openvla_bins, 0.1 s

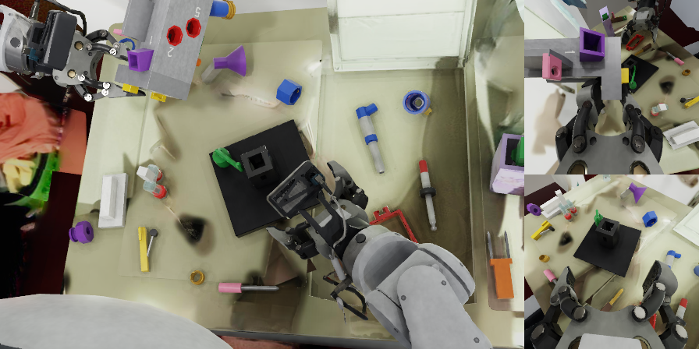R 54 33 813, -49 -41 77, 73 -68 10, 121. L -169 -132 796, 96 26 7, -26 96 6, 26. Camera 847, -23 -33 -92

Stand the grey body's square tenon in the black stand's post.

128 128 128 128 128 128 255 130 128 126 121 132 126 0
